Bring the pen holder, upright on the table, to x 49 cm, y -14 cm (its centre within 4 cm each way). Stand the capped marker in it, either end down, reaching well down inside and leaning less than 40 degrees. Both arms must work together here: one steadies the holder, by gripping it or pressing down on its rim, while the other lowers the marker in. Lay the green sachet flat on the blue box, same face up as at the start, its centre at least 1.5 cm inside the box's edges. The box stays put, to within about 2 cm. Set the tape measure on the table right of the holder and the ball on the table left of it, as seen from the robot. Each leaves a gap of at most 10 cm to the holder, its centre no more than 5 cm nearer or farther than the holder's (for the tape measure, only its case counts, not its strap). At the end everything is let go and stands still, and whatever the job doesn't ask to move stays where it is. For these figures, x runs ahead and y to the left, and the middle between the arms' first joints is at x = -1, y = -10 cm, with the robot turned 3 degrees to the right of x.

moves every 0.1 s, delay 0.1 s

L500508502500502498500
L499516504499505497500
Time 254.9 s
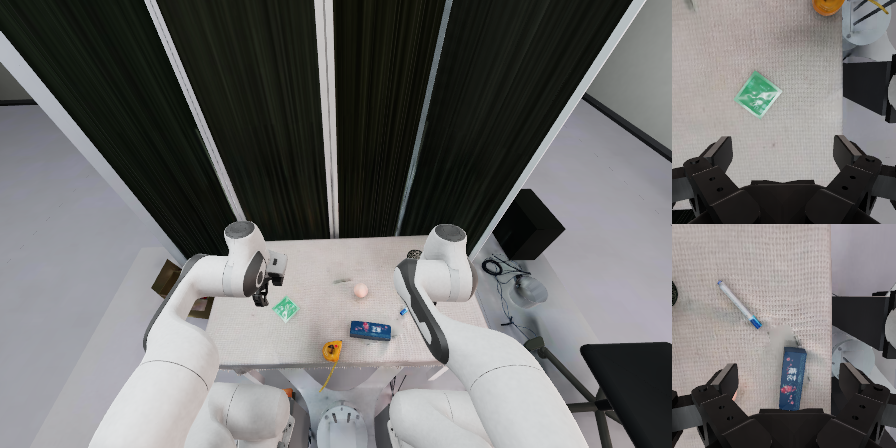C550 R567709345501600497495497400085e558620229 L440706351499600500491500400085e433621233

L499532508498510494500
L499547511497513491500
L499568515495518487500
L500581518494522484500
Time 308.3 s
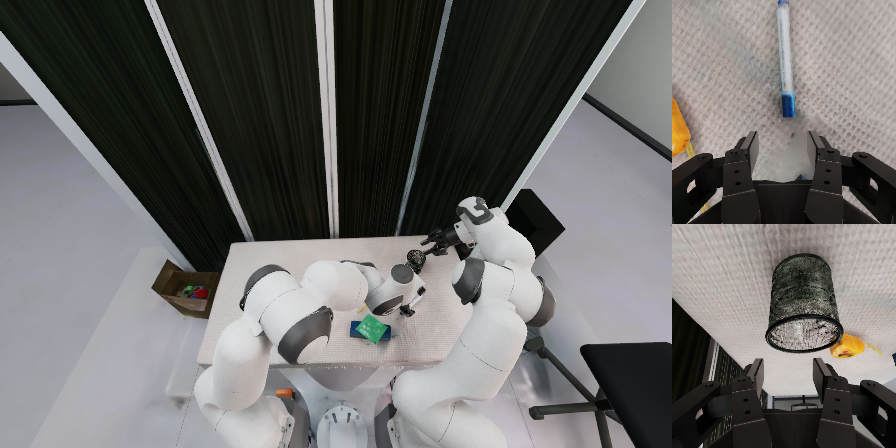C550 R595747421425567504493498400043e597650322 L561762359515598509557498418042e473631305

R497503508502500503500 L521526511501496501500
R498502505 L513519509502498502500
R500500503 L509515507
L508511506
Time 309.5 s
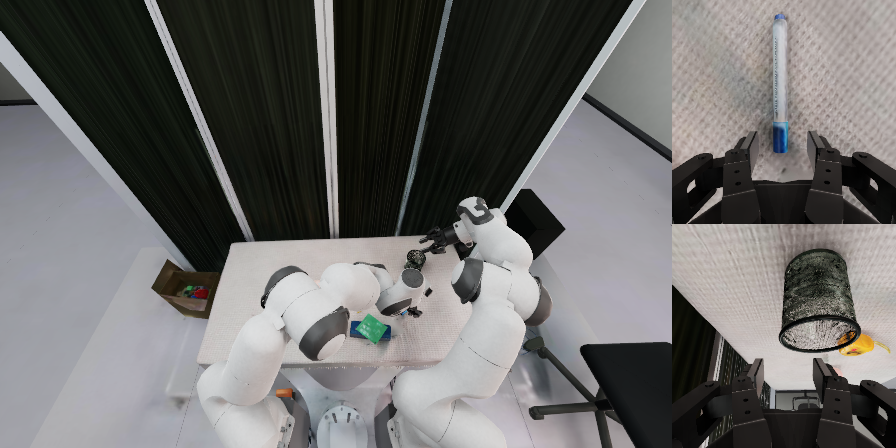C550 R594748424423564506493500400043e598653323 L569770361514599511561500421042e480639309

R499499497 L498496500
R499499498 L498496499
R499499498 L497497498
R499498498 L497497498
R499498498 L497497498
R500498499 L497497498
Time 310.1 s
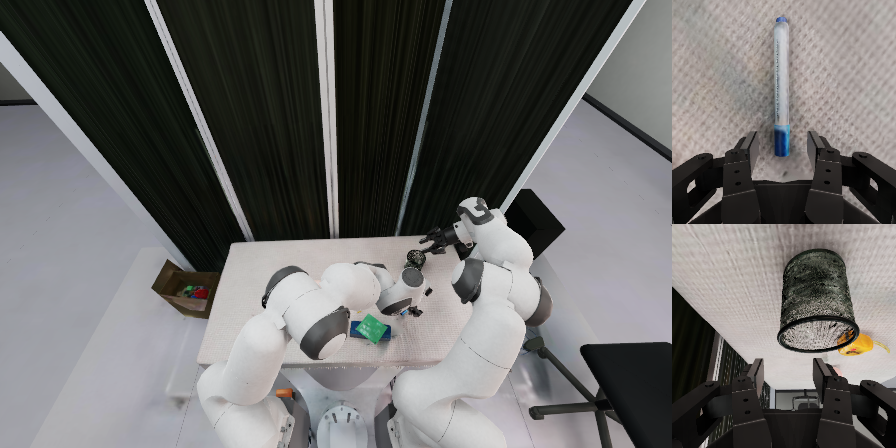C550 R594748424423564506493500400043e598653323 L569770362514598511561500421042e481639309

L497497498
L497497498
L497497498
L498497498
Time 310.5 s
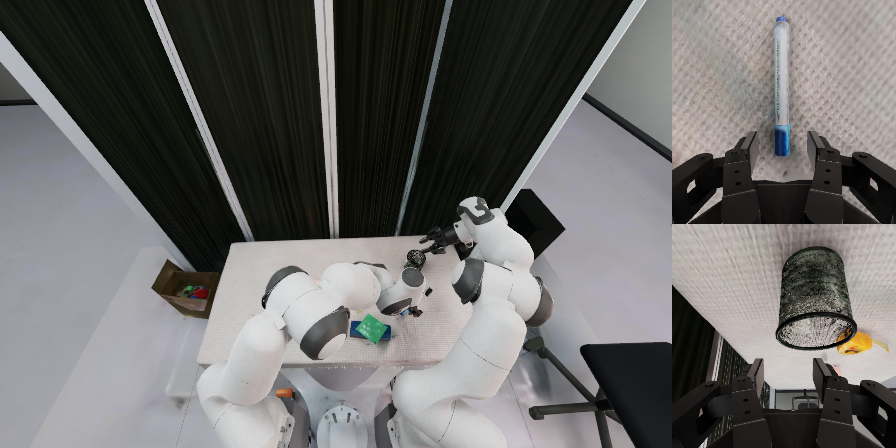C550 R594747424423564506493500400043e598652323 L569770362513599511561500421042e481639309

R500502501 L498498498
L498499498
L498500498
L498501498
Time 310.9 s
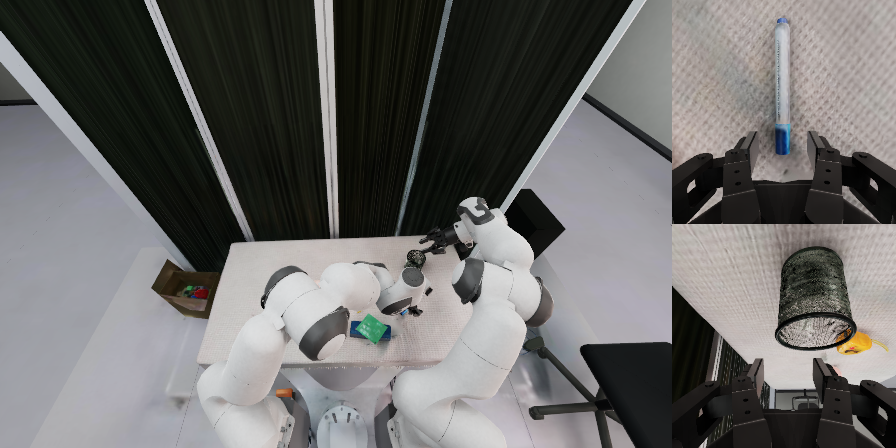C550 R594747423423564505493500400043e598652323 L569769362513599511561500421042e480639309

hold
hold
hold
hold
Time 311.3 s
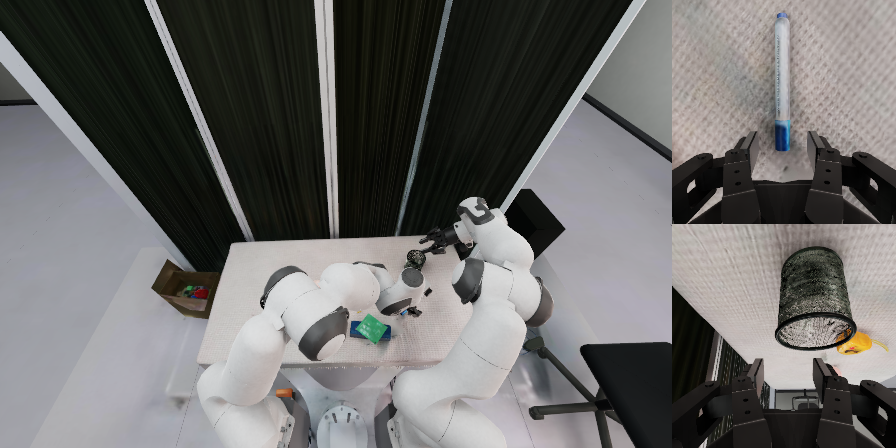C550 R594747423423564506493500400043e598652323 L568770361513599511561500421042e480638308

hold
R499505502 L501504501
R496510502 L501508501
R493517503 L501515501
R490523504 L501522501
R489527505 L502525502
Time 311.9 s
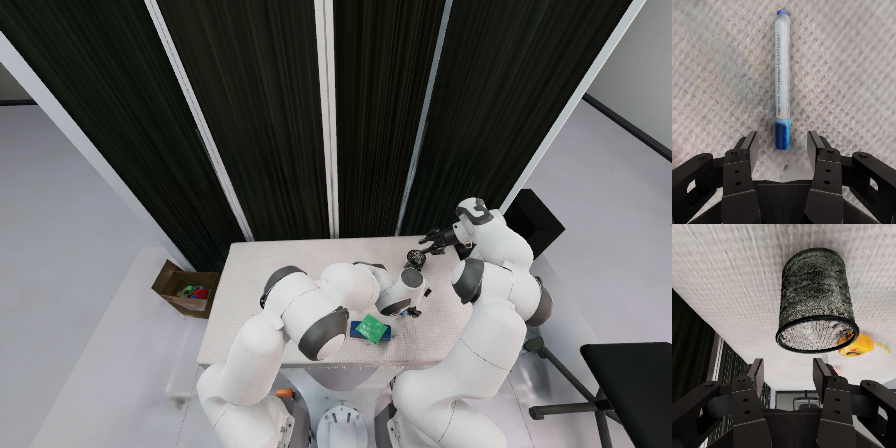C550 R593749424424564506492500400043e598653323 L567770361513599510561500421042e480639309

R488530506 L503527504
R489527507 L504523505
R491523507 L505519506
R494515506 L506514506
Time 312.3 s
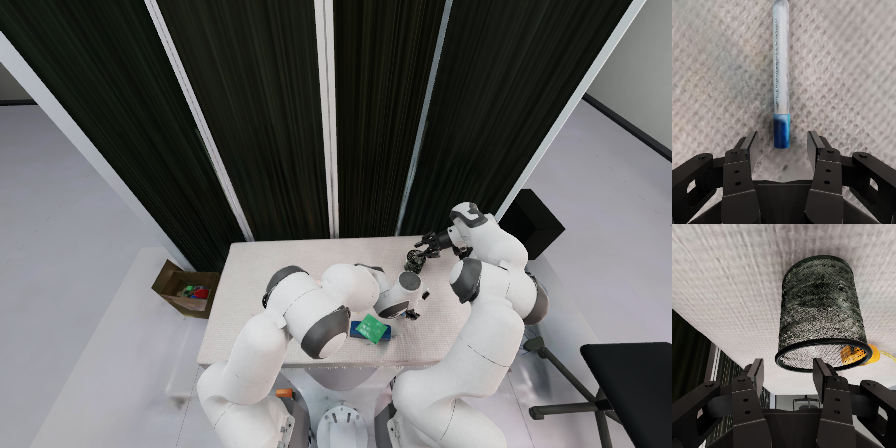C550 R590756424424564506493500400043e598655325 L566774360513599510561500421042e481640310

R497509506 L507511507
R499505505 L507510507
R500503505 L507510507
R500503505 L506510506501500499460
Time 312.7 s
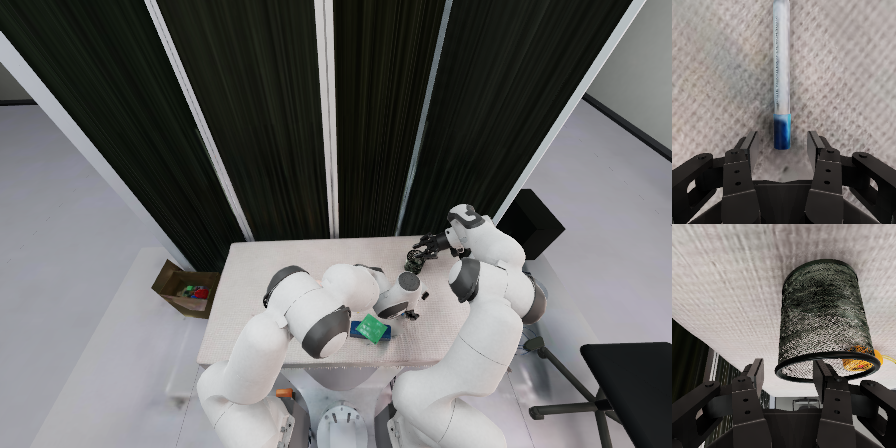C550 R589758424424564505493500400043e597656325 L566775360513599510561500421042e481641310

R500504505 L507509505500500500460
R500504505500500500460 L506506503500500500460
R500504505500500500460 L505502502500500500473
R501503504500500500460 L502501501500500500485
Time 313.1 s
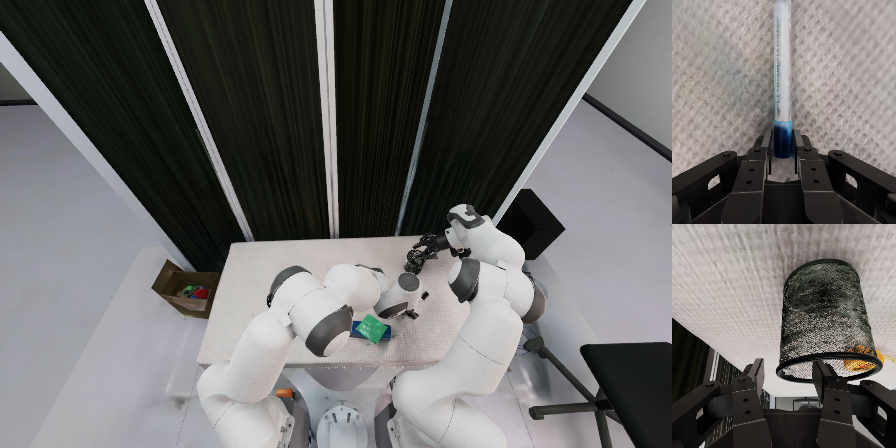C550 R588759425423564506493500400035e597656326 L568777361514598510561500421016e483643311

R501502503500500500473 L499501500500500500484
R502501501500500500489 L498500499500500501484
R502501499499500500491 L498500499
R501501498499500500491 L498500499
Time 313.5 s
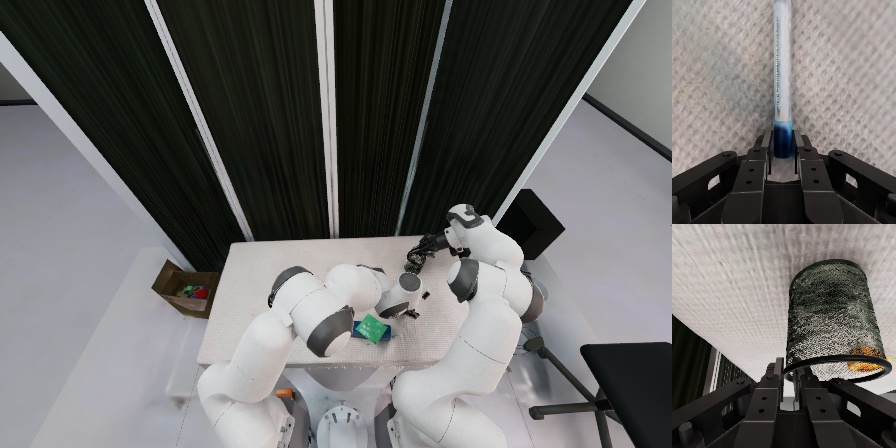C550 R588759426423564506492500400009e597657326 L568777362514598511561500421016e483643311

R501501498499500500491 L498500499
R501501498 L498500499
R501501498 L498500499
R501501498 L498500499
R500501498 L498500499
R500501498 L498500499
R500501498 L498500499
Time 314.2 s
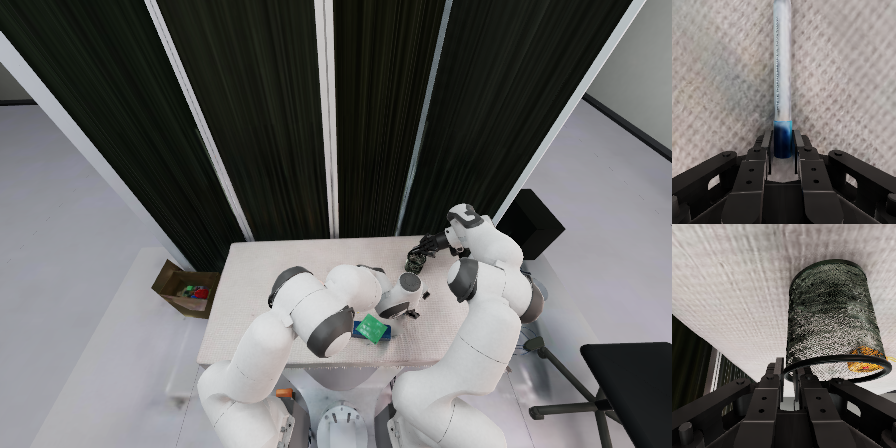C550 R589759426423564506492500400009e597658326 L568777362514598511561500421016e483643311

R500501498 L498500499
R500501498 L498496499
R499501499 L498492499
R499501499 L498481499497498499490
L498471499495496499490
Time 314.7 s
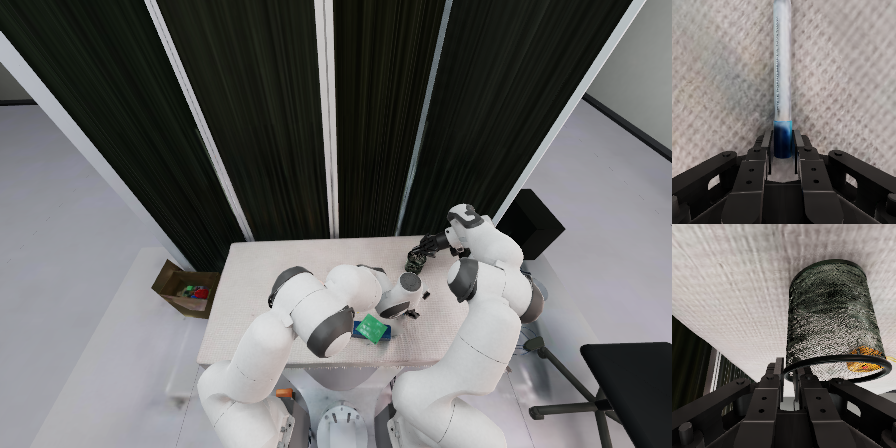C550 R589759426423564506492500400009e597658326 L568777362513599511561500421016e483643311

L498456499491491497490
L498442499488487496490
L492434502483483494490
L486432504480481494490
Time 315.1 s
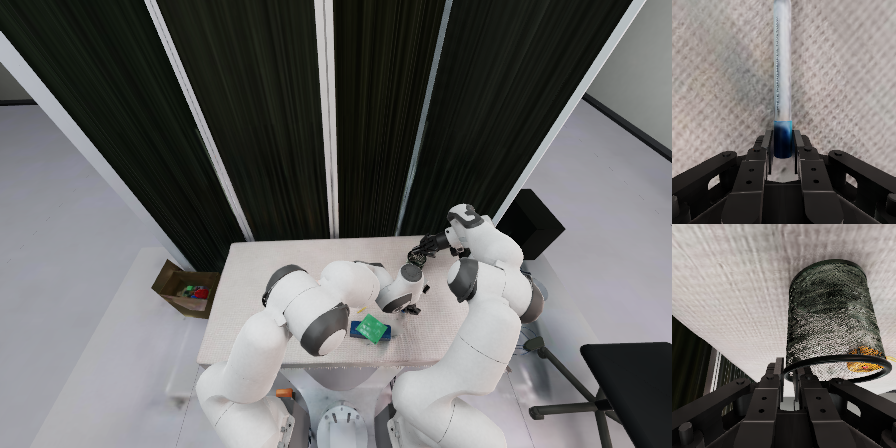C550 R589759426423564506492500400009e597658326 L567770362512599503569494428016e479640311

R499497499 L475436508478479493490
R499492499 L468442511477478492490
R498482498 L461449513476477491490
R496471498 L456453514476477491490
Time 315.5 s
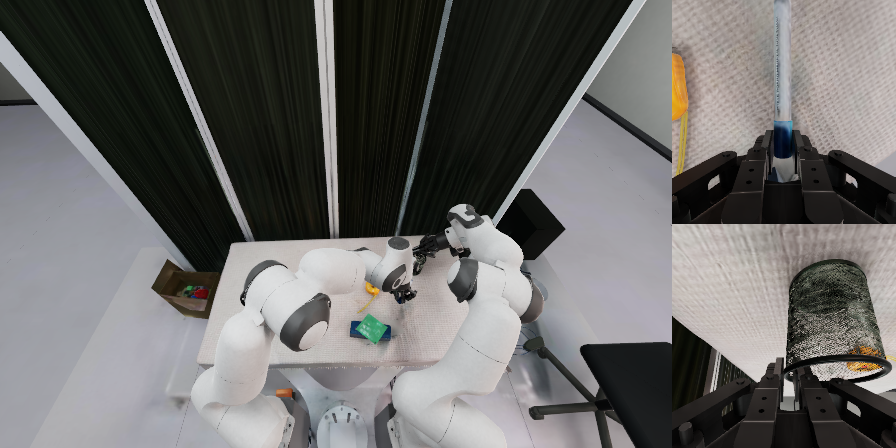C550 R589759426423564506492499400009e597657326 L559754365517597484585478452016e469633311

R487460496 L454455514476477491490
R478450493 L454456514476477491490
R461448488 L456455514477477490490
R446449481 L457454515477476490490
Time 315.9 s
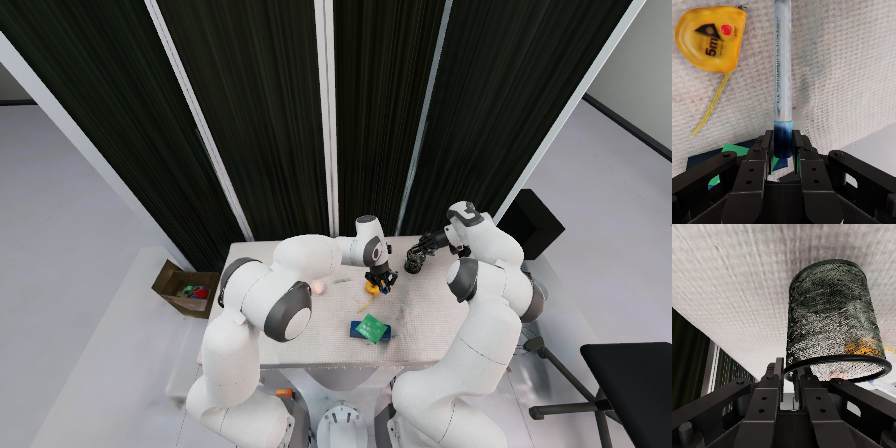C550 R586754426423563504493498400009e596654325 L543744371528589465593465484016e459629312

R429459474 L457454517477475491490
R420470469502502498491 L457454518477474492490
R414478465502502498491 L458454519477474492490
R413483462502502497491 L459453519478473492490
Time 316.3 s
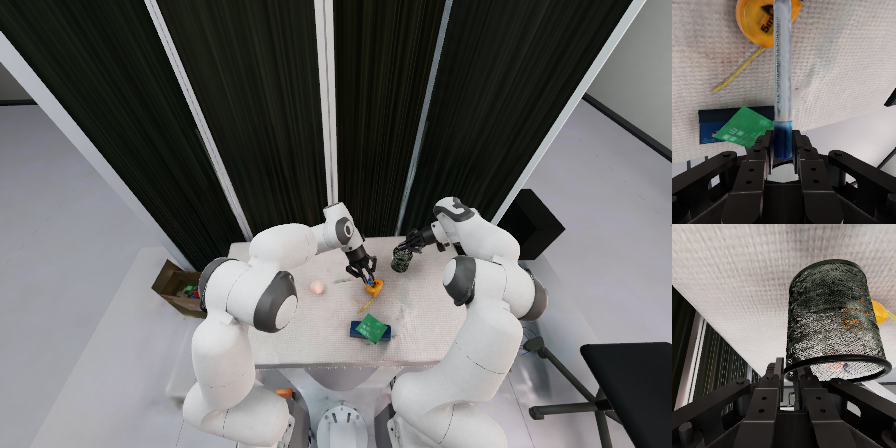C550 R563745421422562503495498400009e587642320 L525733377545575451589462523016e450628314

R415484462502502497491 L459453520478473492490
R417484462502502497491 L459453520478473492490
R420484463503503497491 L459453520478473492490
R421485464503503497491 L459453521478472492490
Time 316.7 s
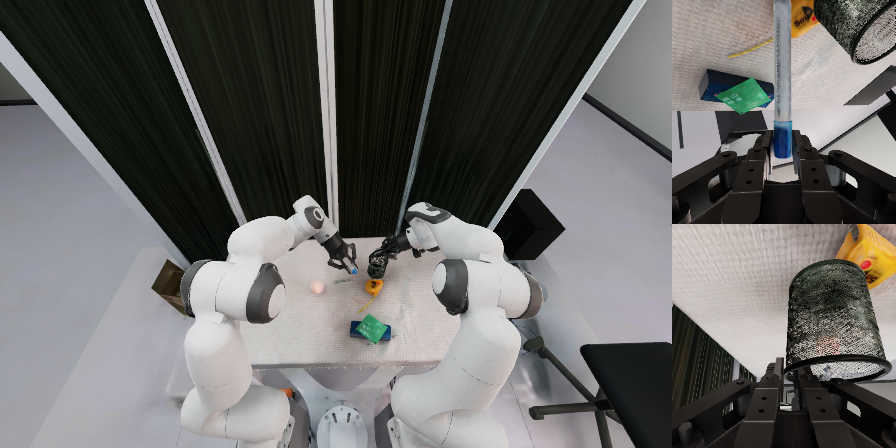C550 R538744413421562502495497400009e578634316 L512724383559562448579468552016e443627315

R428491465503503496491 L459453522478472492490
R434497467502502496491 L458452523478472492490
R448506472502502496491 L461457522480473492490
R459514477502502497491 L464462521481474493490
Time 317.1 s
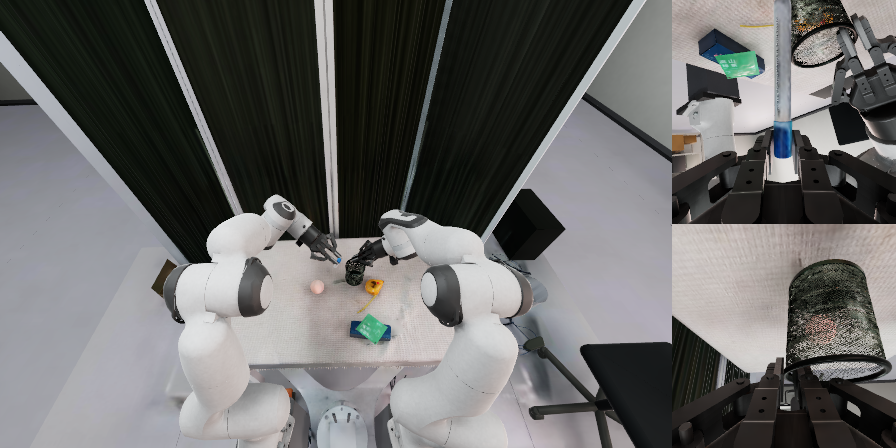C550 R514744405422562503495498400009e570629312 L497714389575546453560483578016e436627315

R475521485503502498491 L472473518484478493490
R486526490503502498491 L478482514487480494490
R495527496504502499491 L488493510491485494490
R499526500504501499491 L495501506494488494490
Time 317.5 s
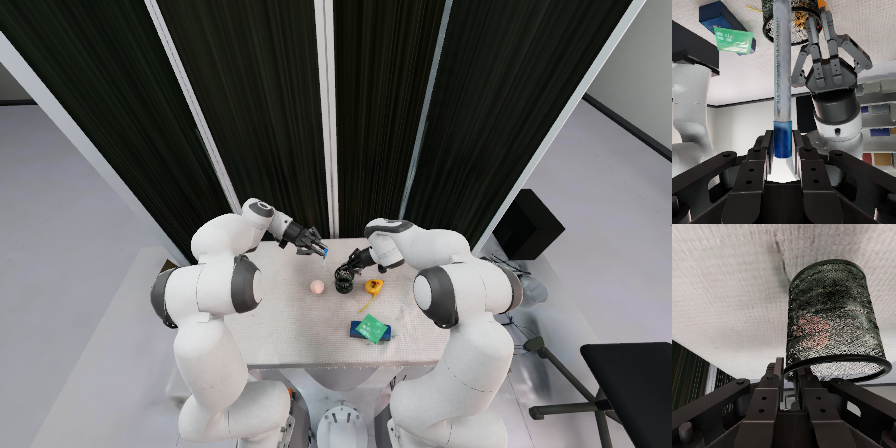C550 R504751400423564503493497400009e566630313 L485709394585537462541498591016e432627315

R500520502504501500491 L501504504497492494490
R500514503504501500491 L504505504499494495490
R499507505504501500491 L505502506501495495490
R499503507504501500491 L505498507502495496490
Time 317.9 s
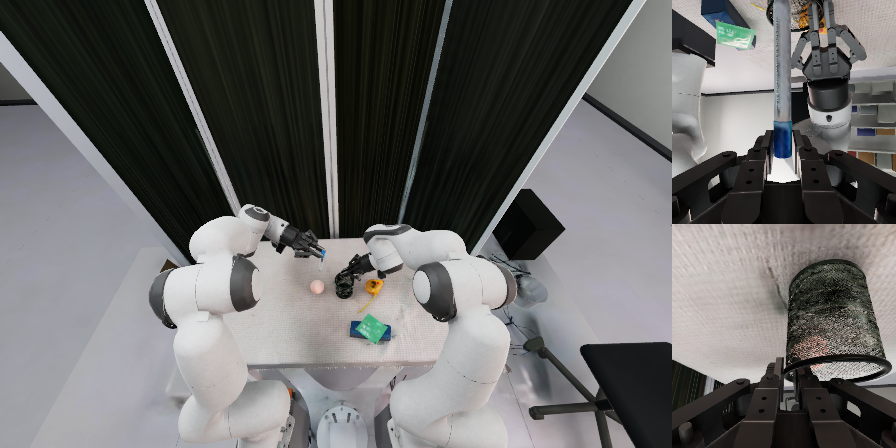C550 R504759398423564503493496400009e567633317 L484712394587533464537504593016e431627316

R499501507504501500491 L505495508503495496490
R499502506504500499491 L505493508504495496490
R499502505504500499491 L505493508504495496490
R499502505504500499491 L504493508504496496490
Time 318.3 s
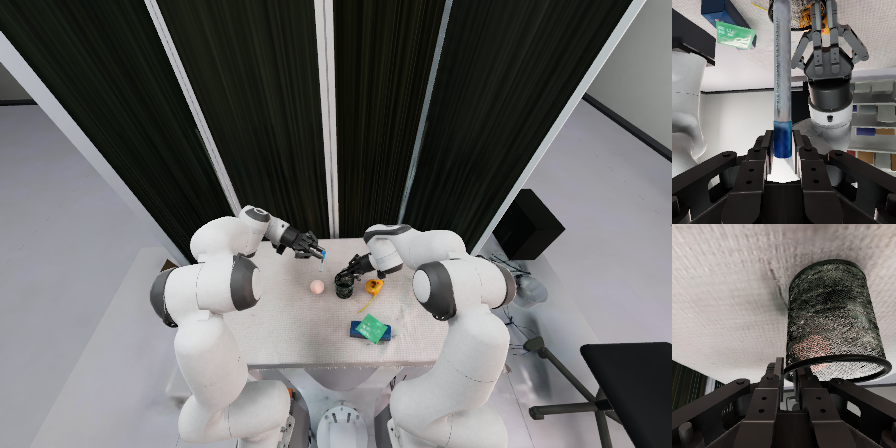C550 R504759399423564503493496400009e567634318 L484713394588532465536504593016e430628316

R499502505504500499491 L503495505503497497490
R499502505504500499491 L502496502503498498490
R499502505504500499491 L501498500503499499490
R500502504504501499491 L501498498
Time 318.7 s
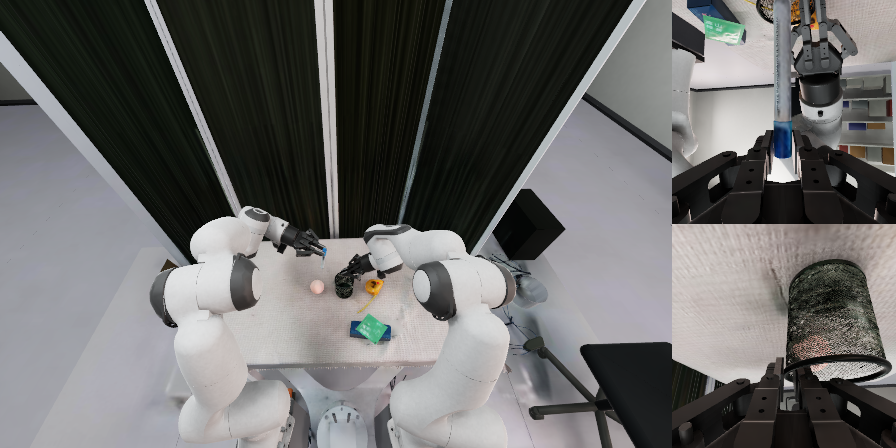C550 R504759399423564503493497400009e567634318 L485712396590531468533502594016e430628316

R500502503 L500498497
R501502501 L500497497
R501502499 L500497498
R502502499 L500497498
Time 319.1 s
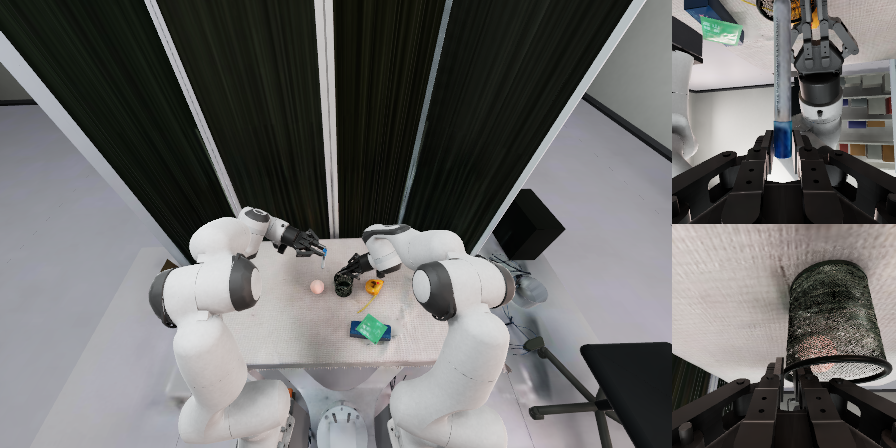C550 R504759400424564506493500400009e567634318 L485712396590531469533500594016e430627316

R502502498
R502502498
R502502498
R502502498
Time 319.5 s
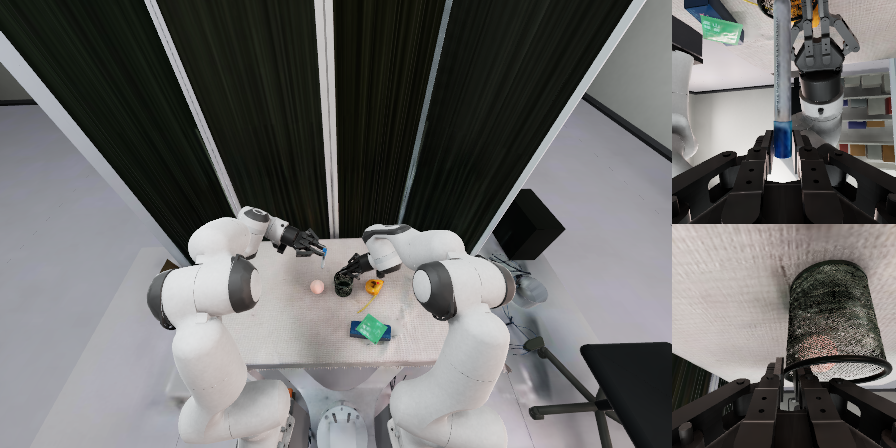C550 R504759400423564506492500400009e568634318 L485711395590531469533500595016e430627315

R502502498
R502502498
R502502498
R502502498
R502502498
R502502498
R502502498 L507503499
R502502498 L513504497
R502502498 L527508492
R502502498 L539510488
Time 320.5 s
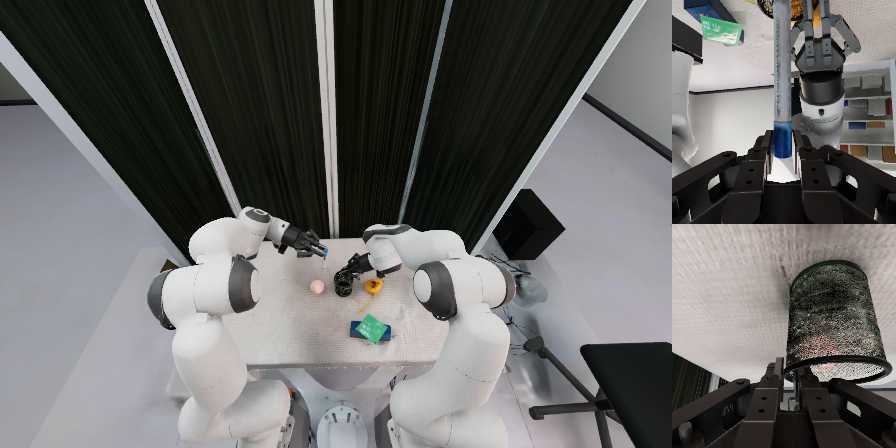C550 R504759401423564506492500400009e568634318 L486712395590531469533500594016e431627315

R502502498 L547513484
R502502498 L549514482
R502502498 L540515483
R502502498 L530516486
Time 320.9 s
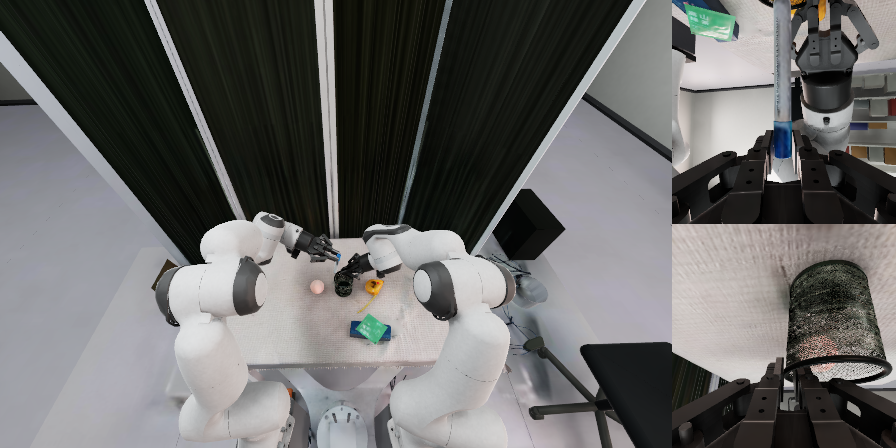C550 R504759401423564506492500400009e568634318 L500716391590531468533501594016e434627315

R502502498 L515519492
R502502498 L505523496
R502502498 L500530500
R502502498 L499538502
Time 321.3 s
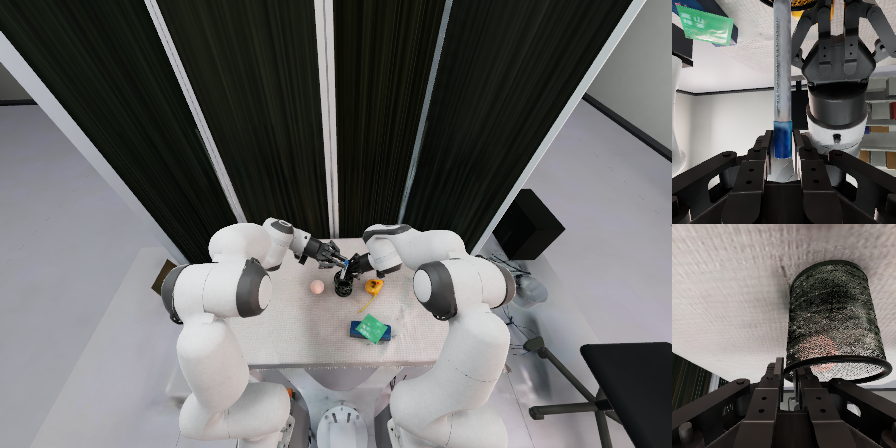C550 R504759401423564506492500400009e568634318 L505722388589532469533501594016e436627315

R502502498 L500546504
R502502498 L500552505
R502502498 L501551506
R502502498 L501547507
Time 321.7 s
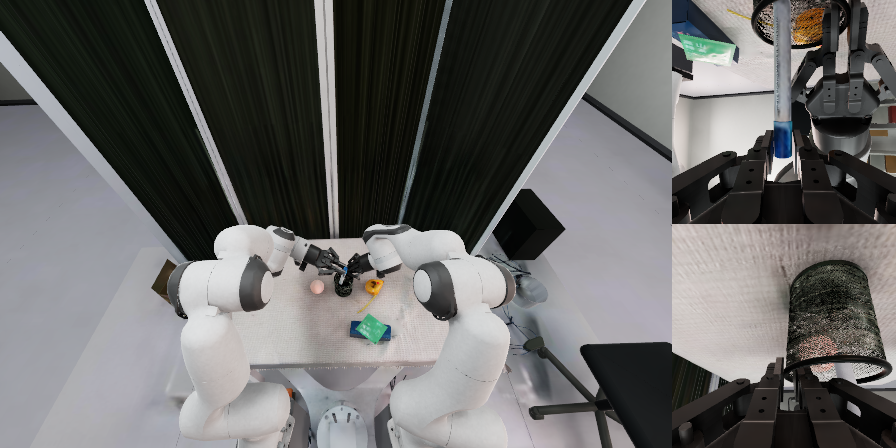C550 R504759401423564506492500400009e568634318 L504734387589533469532501595016e436630320

R502502498 L502537509
R502502498 L502528511
R502502498 L503519512
R502502498 L503514512
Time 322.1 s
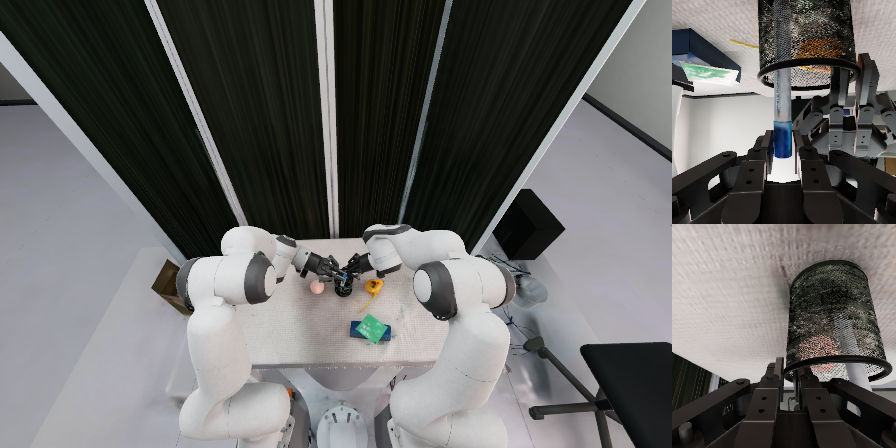C550 R504759401423564506492500400009e568634318 L504744386589532469532501595016e436635325

R502502498 L503510511
R502502498 L503508511
R502502498 L503507510501501498518
R502502498 L503507510501501498518
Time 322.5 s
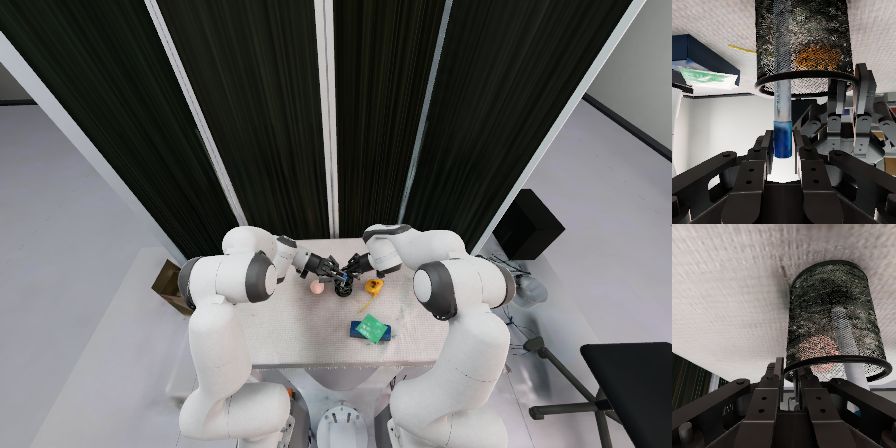C550 R504759401423564506492500400009e568634318 L504746386590532469532501595016e436636326

R502502498 L503508510501501498518
R502502498 L503508509501501498510
R502502498 L502507508
R502502498 L502505505
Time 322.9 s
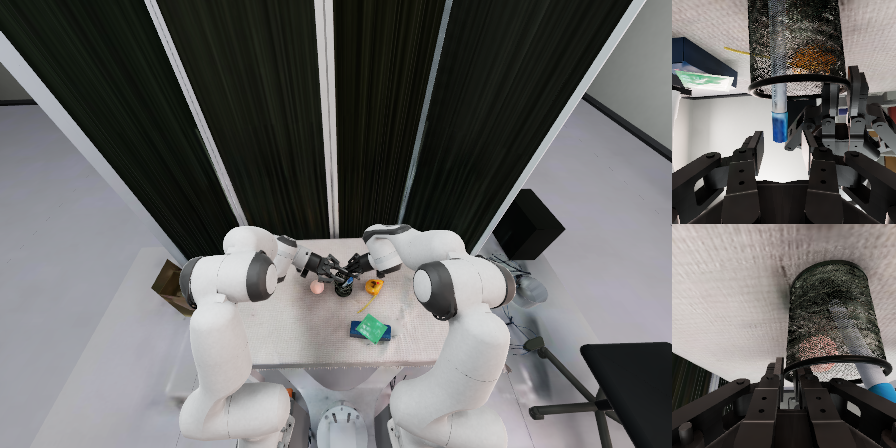C550 R504759401423564506492500400009e568634318 L504747388590532469532500595033e436637328

R502502498 L501502502
R502502498
R502502498 L499496499
R502502498 L499496499
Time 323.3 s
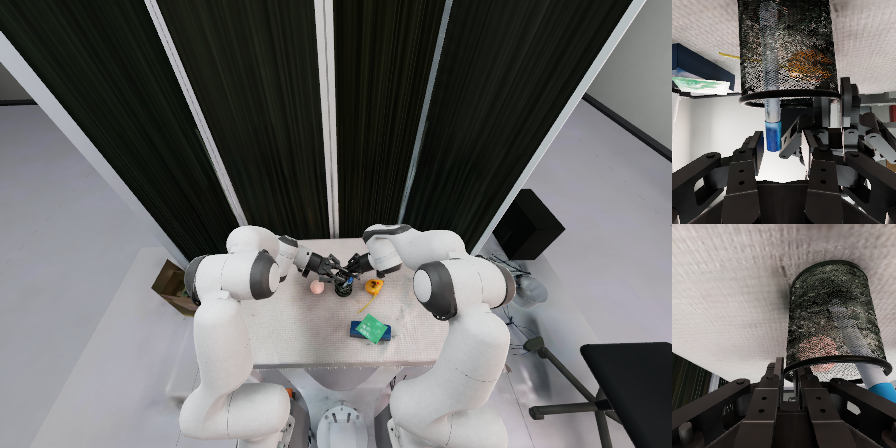C550 R504759401423564506492500400009e568634318 L505748389590531469533500594033e436640330

R502502498 L499496498
R502502498 L499497498
R502502498 L499497498
R502502498 L499497498
R502502498 L499497498
R502502498 L499497498
R502502498500500500521 L495495499
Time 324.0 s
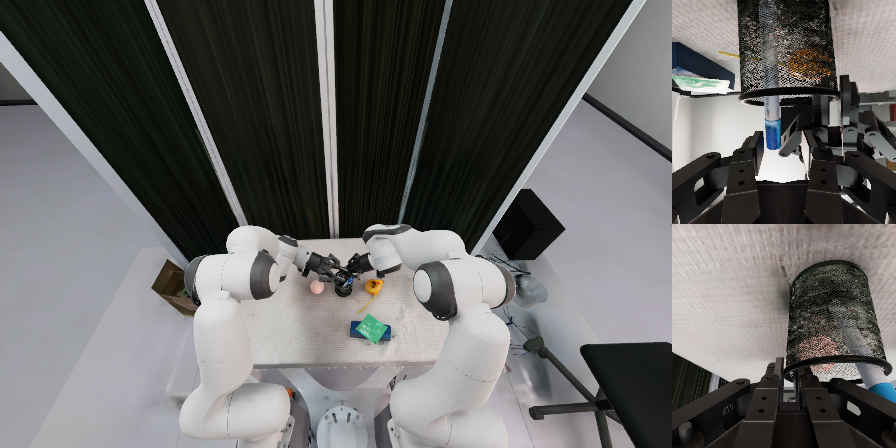C550 R504759401423564506492500400009e568634318 L505748389590530468533500594033e436640330

R502502498500500500521 L491493501
R502502498500500500521 L484489502
R500500497499499500511 L477485502
R502491498 L468479499499500501540
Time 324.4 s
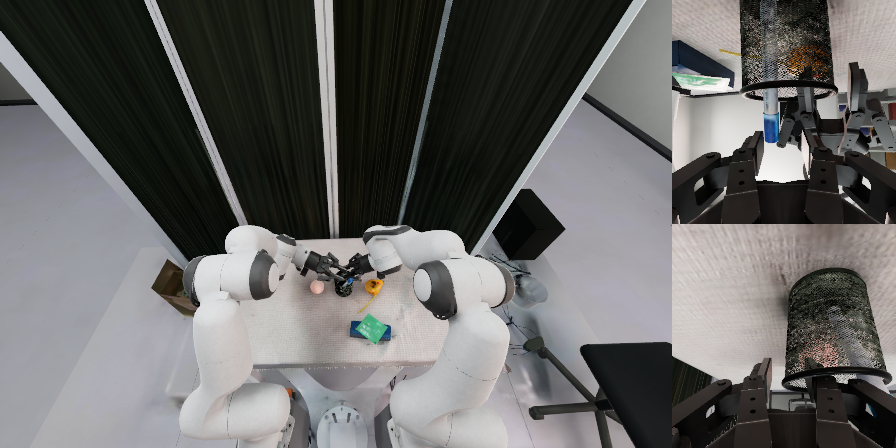C550 R504761400424564506492501400030e568635319 L503746390590530469533499594033e436639329

R504486498 L461474495499500501540
R510478498 L456469489499501502540
R515470497 L454467483498501503539
R525460494 L458469477498501504527
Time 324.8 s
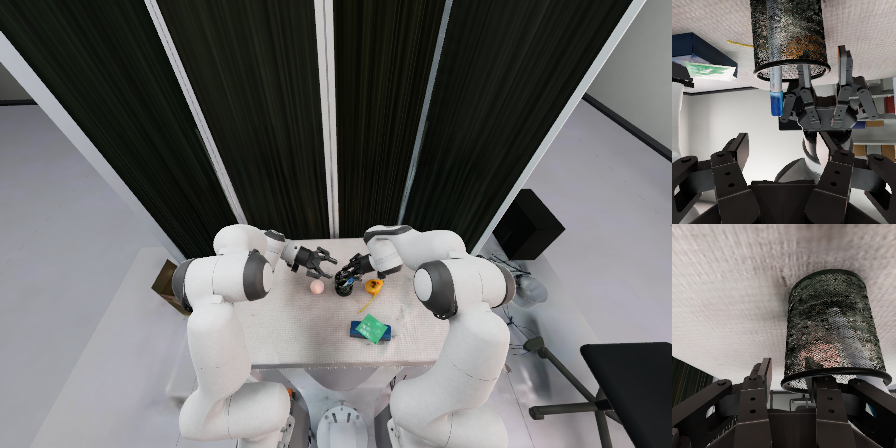C550 R505761401424564507491500400030e569634318 L493738392591528470532497595064e433635326

R534452491 L464471474497501504515
R542450486499498499540 L473478474497501504500
R547450481498499498540 L479484476497501504500
R545456478497499498540 L487492481497502504500
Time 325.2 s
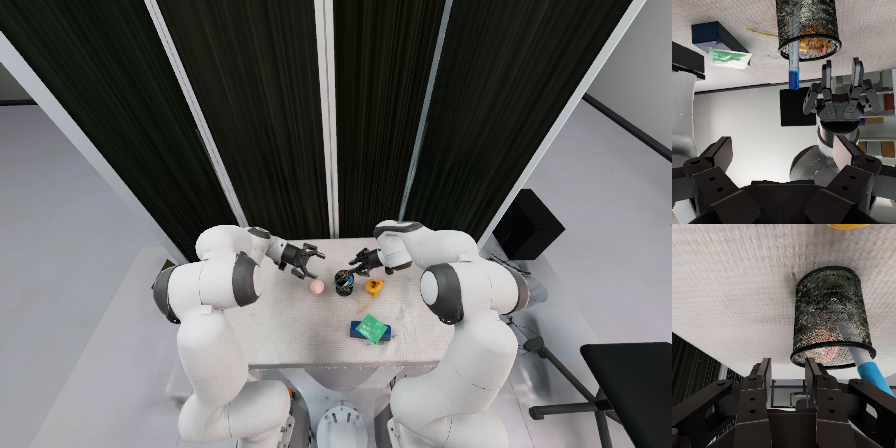C550 R514752402422562508491503400037e571630313 L482729388591529471531496595085e430630319

R542462477496498497540 L492499485497502504500
R533470477496498497530 L495503488497502504500
R527476479496498497517 L496504490496501504500
R516482482496498498500 L496504490497501504500
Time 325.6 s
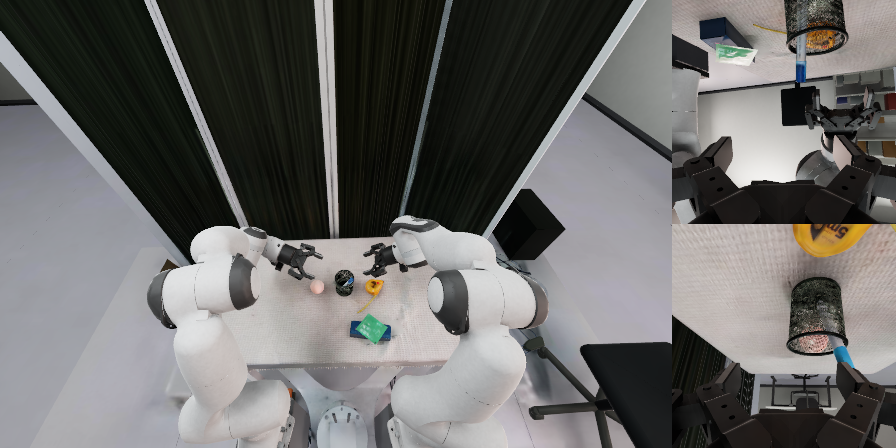C550 R526744400422562509491503400083e572625306 L481726386591529471532496595085e429628316

R508485484496498498500 L496504491497501504500
R503487486497498498500 L497503493498501503500
R502487487497498498500 L498501496
R502487487497498498500 L499500498
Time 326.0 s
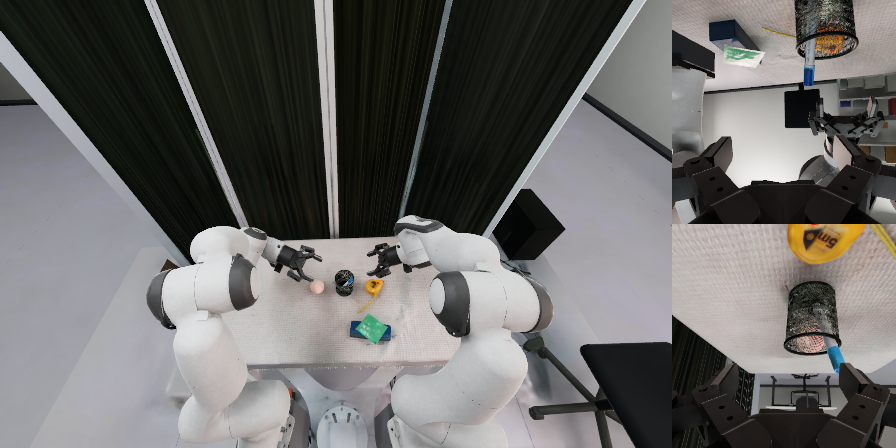C550 R529743398422562509491502400085e572624304 L480727384590530469533499594085e429628316

R502487488497498498500
R503487490497499498500
R502490493 L501502501
R501494496 L501502501
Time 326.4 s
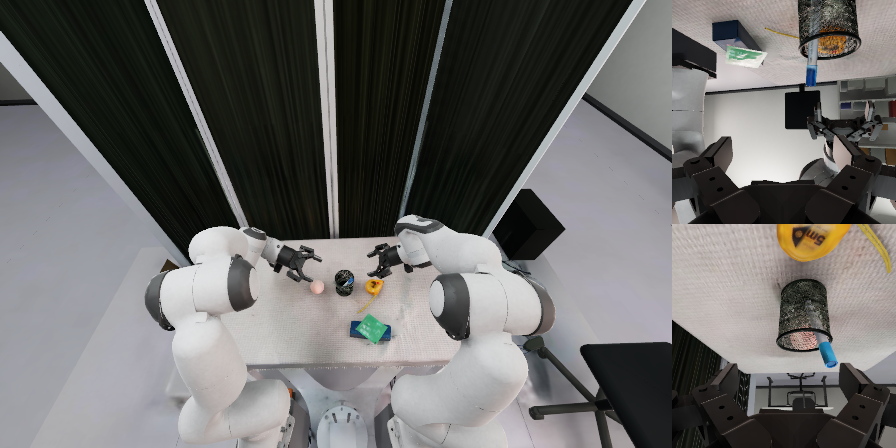C550 R529740396423563506492500400085e571623302 L480727383590531469533500594085e429627315

R499499498
R498502500
R499504501
R500504502
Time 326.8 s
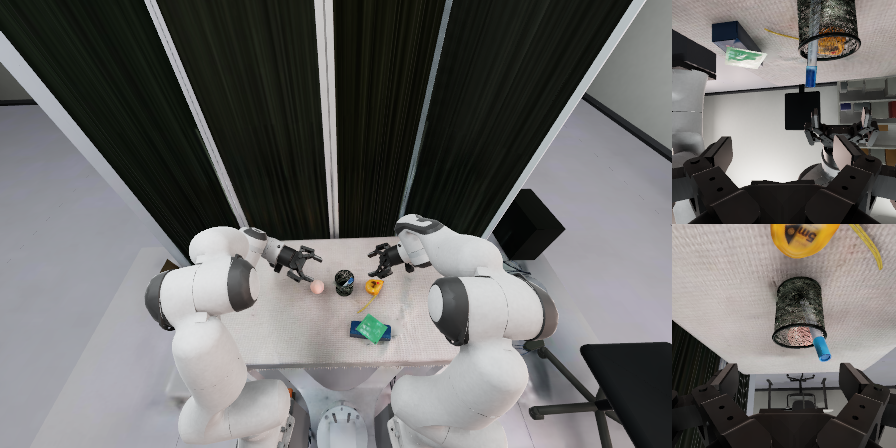C550 R529739395423564506493500400085e570622300 L480727383590531469533500594085e429627315

R500503503
R500503503
R500502503
R499502503
R499502503
R500502503
R500502503
R500502504
R500501504
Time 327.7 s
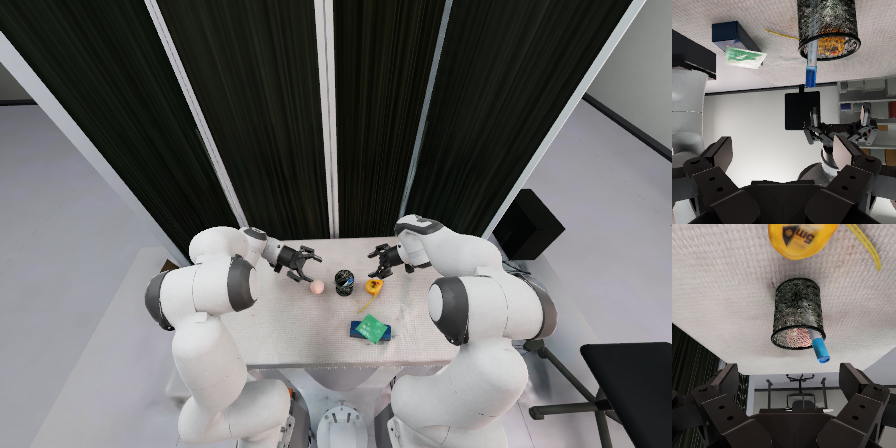C550 R529739394423564505492499400085e570622300 L480727383590531469533500594085e429627315

R500500504
R500500503
hold
hold
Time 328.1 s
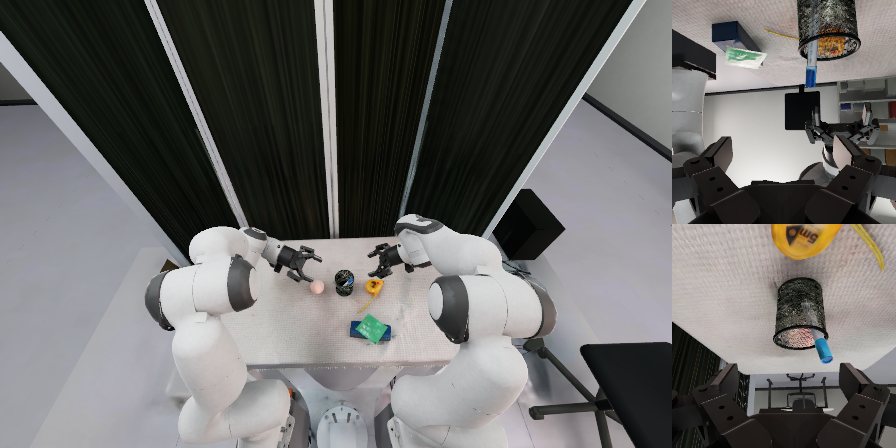C550 R529739395423564505492499400085e570622301 L480727383590531469533500594085e429627315

hold
hold
hold
hold
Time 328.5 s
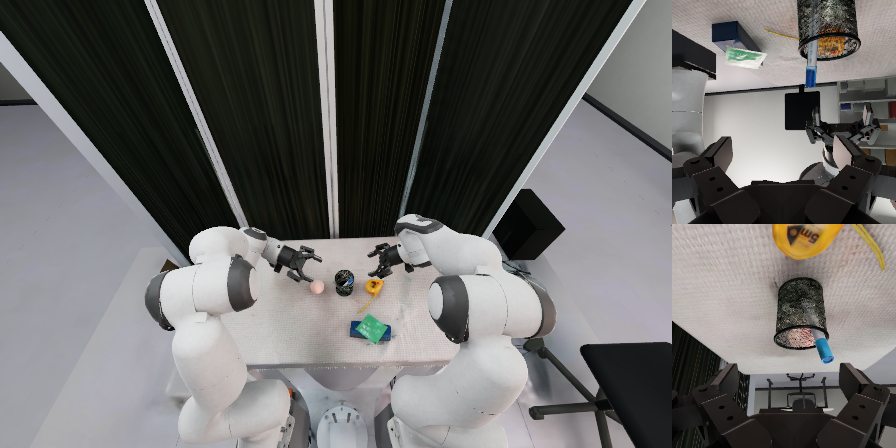C550 R529739396423564505492499400085e570623301 L480727383590531469533500594085e429627315

done
